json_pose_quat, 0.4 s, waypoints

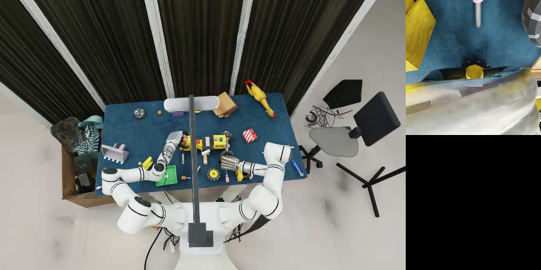R 346 -165 40, 50 -3 -86, 7 100 0, 24, tips -6 92 120, -20 114 148, -18 82 83, -33 77 73, -53 77 67. L 441 60 98, 3 -69 -72, 100 3 1, 45, tips -4 88 141, 13 129 162, 19 77 104, 39 77 99, 54 76 80. Camera -154 7 1356, 45 -3 -89, -6 -100 0
{"right": {"position": [0.346, -0.165, 0.040], "rotation": [0.262, 0.033, 0.965, -0.008], "gripper": 0.024, "thumb": [-0.006, 0.092, 0.120], "index": [-0.020, 0.114, 0.148], "middle": [-0.018, 0.082, 0.083], "ring": [-0.033, 0.077, 0.073], "little": [-0.053, 0.077, 0.067]}, "left": {"position": [0.441, 0.060, 0.098], "rotation": [0.272, 0.648, 0.663, -0.258], "gripper": 0.045, "thumb": [-0.004, 0.088, 0.141], "index": [0.013, 0.129, 0.162], "middle": [0.019, 0.077, 0.104], "ring": [0.039, 0.077, 0.099], "little": [0.054, 0.076, 0.080]}}

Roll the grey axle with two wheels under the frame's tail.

{"right": {"position": [0.346, -0.149, 0.041], "rotation": [0.262, 0.029, 0.965, -0.006], "gripper": 0.000}, "left": {"position": [0.439, 0.059, 0.097], "rotation": [0.268, 0.650, 0.662, -0.260], "gripper": 0.000, "thumb": [-0.004, 0.088, 0.142], "index": [0.013, 0.128, 0.162]}}
